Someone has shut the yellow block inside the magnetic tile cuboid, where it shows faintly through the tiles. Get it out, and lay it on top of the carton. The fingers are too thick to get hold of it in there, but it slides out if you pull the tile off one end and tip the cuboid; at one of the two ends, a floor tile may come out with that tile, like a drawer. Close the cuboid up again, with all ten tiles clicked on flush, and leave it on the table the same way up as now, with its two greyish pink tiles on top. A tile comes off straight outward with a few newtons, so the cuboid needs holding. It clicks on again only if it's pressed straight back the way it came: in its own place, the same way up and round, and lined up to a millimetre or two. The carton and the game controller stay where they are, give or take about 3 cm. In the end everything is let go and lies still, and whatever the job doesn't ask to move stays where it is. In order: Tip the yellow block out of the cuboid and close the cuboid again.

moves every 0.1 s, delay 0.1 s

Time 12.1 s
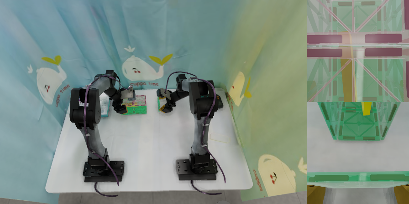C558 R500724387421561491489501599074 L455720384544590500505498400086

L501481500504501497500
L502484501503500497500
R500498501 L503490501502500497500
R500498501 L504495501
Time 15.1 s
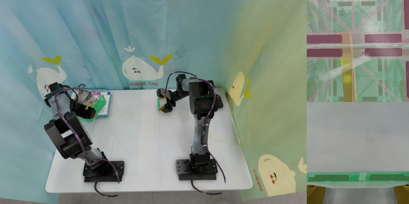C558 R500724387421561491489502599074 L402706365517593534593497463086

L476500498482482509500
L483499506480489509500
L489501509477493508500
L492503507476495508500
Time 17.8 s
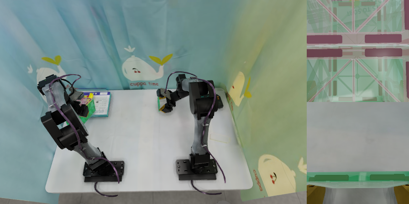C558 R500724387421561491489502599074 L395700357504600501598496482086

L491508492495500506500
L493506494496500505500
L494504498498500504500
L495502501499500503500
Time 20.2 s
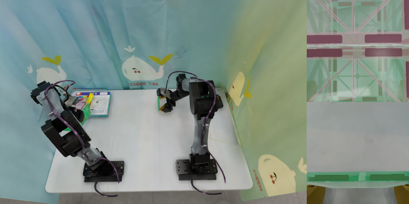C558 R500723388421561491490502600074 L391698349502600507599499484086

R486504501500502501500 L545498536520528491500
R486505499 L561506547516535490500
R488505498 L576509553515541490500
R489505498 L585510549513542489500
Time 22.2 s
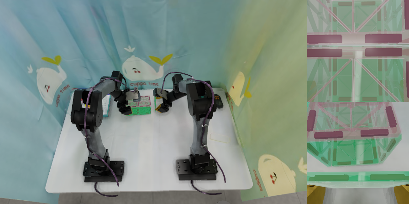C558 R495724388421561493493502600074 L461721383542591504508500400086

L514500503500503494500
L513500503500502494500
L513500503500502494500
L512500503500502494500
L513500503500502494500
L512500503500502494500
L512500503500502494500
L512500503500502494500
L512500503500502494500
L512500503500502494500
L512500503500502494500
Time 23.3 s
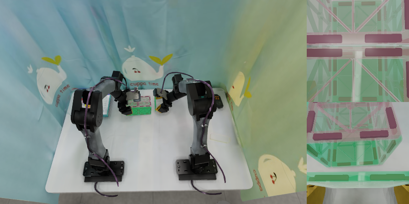C558 R495724388421561493493502600074 L462721383542591503508500400086

L510499503500502494500
L507498502500501496500
L505497502
L504497503
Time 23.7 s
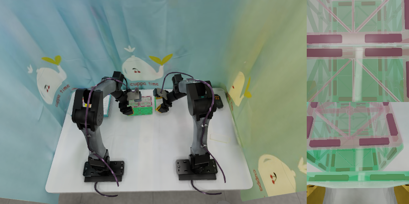C558 R495724388421561493493502600074 L464722383545589502507499400086

L504497503
L504497503
L504497503
L504497503
L504497502
L503497502
L502498501
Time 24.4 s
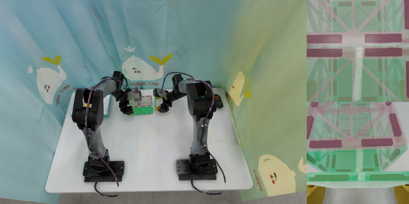C558 R495724388421561493493502600074 L464722383546589502506499400086

L501498501
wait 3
R499500500 L500499500
R498500499
R497500499 L500500500
R496500498500499500500
R494499498
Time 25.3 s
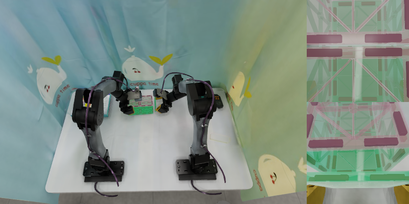C558 R495724387421561493493503600074 L465721384547588502506500400086

R493499498500498500500
R493499497
R493499498500498500500 L500500500
R492499498 L501500499
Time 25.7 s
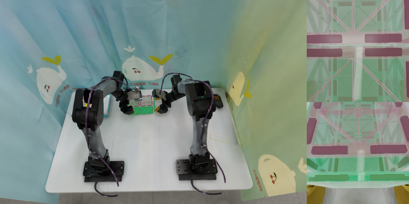C558 R494725387421561491491503600074 L465721384547588502506500400086

R491498497500497501500 L503500499
R490498497500497501500 L504500499500501499500
R490497496500497502500 L506500499
R489497496500497502500 L508499498500502498500
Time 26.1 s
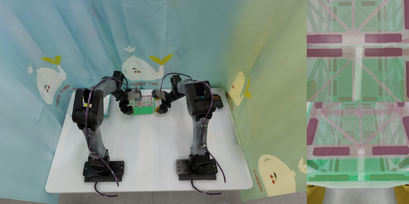C558 R494725386422561491491503600074 L464721384546589503506500400086

R488497496500497503500 L510499498500502497500
R487497495500496503500 L512499497500503496500
R485497494500496504500 L515499496500503495500
R483497492500496505500 L517500495500503494500
R481497491500496506500 L520501494500504493500
R480498490499496506500 L522501493500504492500
R479499489498495506500 L524503492499505492500
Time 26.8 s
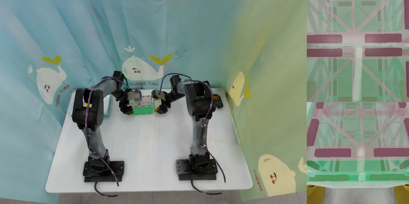C558 R493725386422561491490502600074 L464722384545589503506500400086

R478501488497494506500 L525505491498505491500
R477501487497494506500 L525504491498505491500
R477502486496494506500 L526505490497504490500
R477502485496494506500 L526505490497504490500
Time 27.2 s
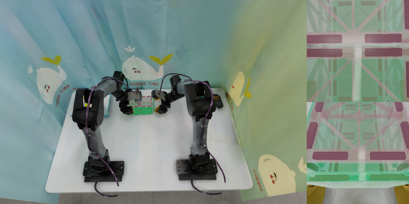C558 R493725386421561492491501600074 L464722384545589503504501400086

R479503485496494506500 L526505489496503490500
R480503486497494506500 L525504489496503490500
R480503486497493506500 L525504489496503490500
R480503486497493506500 L525504489496503490500
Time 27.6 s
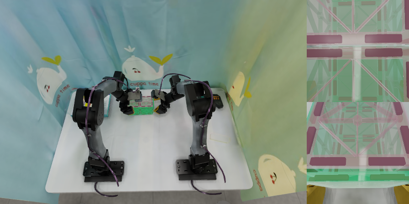C558 R492725386421561492491502600074 L464722384545589503504501400086

R480503486497493505500 L525504489496503490500
R480502486497493506500 L525504489496503490500
R480502486497493506500 L525504489496503490500
R486504489497495504500 L520505491496502492500
R491505492497497503500 L514505492496500494500
R496505495498498502520 L508506493497499496514
R501506497498500501520 L502507495497498498507
R501506497498500501513 L502508494497498498505
R501505498 L494511493496497502500
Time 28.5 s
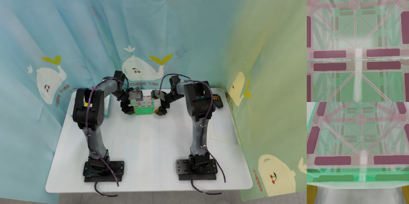C558 R492725386421561491491503600092 L467721385549587504503503400092

R505497500 L492508492496497503500
R509489502500500501500 L491505492497497504500
R513473503 L490491492501496503500
R516456504 L488478493506496502500
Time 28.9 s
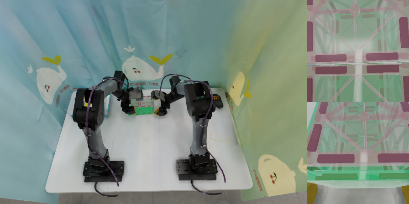C558 R493726385421561491491503600093 L468721385550586504503503400092

R517438505 L483464493510494501500
R515427503 L479456493512493501500
R512435496 L467456488513489501500
R510448490497499502500 L457459482513486502500
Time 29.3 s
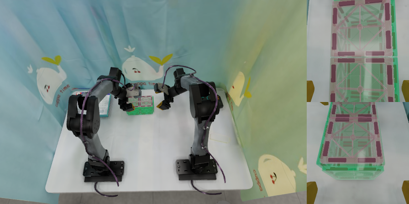C558 R497711389421561494491499600093 L465708385552583517505517402092

R507469487495499501500 L456470478510485502500
R505481490496499501500 L461477480508486503500
R504486493497500501500 L475494485502490503500
R503486496 L484507488497493503500
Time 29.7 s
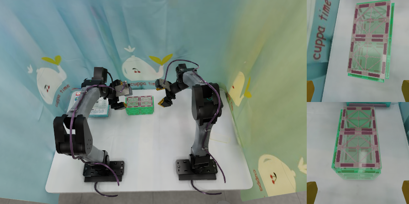C558 R498704387421561491490501599093 L455693381551578537516533407092

R503486498 L489514490495495503500
R503486499 L490515491494495503500
R503486499 L490515491495495503500
R503486499 L490514491495495503500
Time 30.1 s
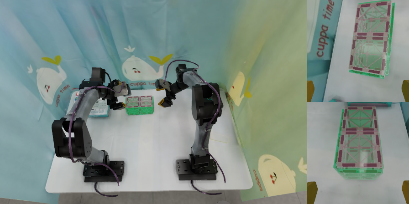C558 R498704387421561491490502599093 L454692381550578538517534408092

R503486500 L490514491495495503500
R502489500 L490513492495495503500
R500494500 L490513492495495503500
L490513492495495503500
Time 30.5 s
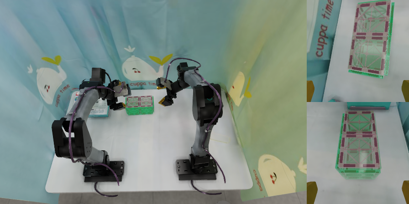C558 R499701387420560492491502600093 L454693381551578538517534407092

L490513492495495503500
L490513492495495503500
L491511493496496503500
L493506496498497504500
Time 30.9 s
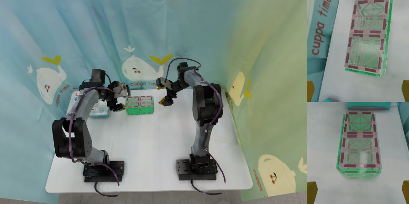C558 R499700387420560491491502600093 L454695379550579536519531407092

L494502497499498503500
L495501498499498503500
L496501498499498503500
L496501498499498503500
L496501498500498503500
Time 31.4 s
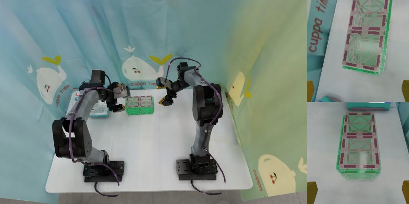C558 R499700387420560491491502600093 L453696379549579536520530407092

L496501497
L497500497
L497500498
L497501498
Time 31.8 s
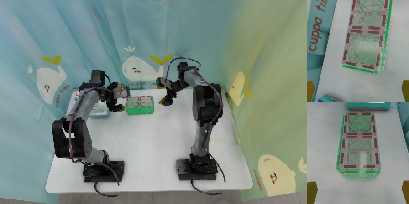C558 R499700387420560492491502600093 L453696379548580536520530407092

L497501498
L497501498
L497501498
L497501498
L497501498
L498501499
hold
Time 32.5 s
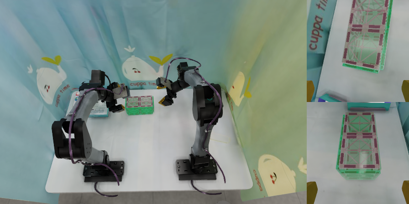C558 R499700387420560492491502600093 L452696379547580537521531407092

hold
hold
hold
hold
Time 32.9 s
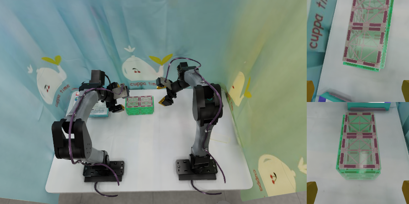C558 R499700387420560492491502600093 L452696379546580537521531407092

hold
hold
hold
hold
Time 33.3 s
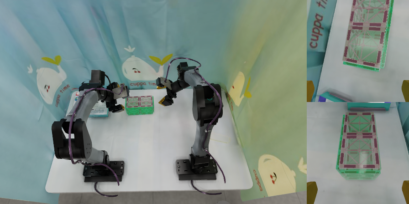C558 R499700387420560492491502600093 L452696379546581537521531407092

done
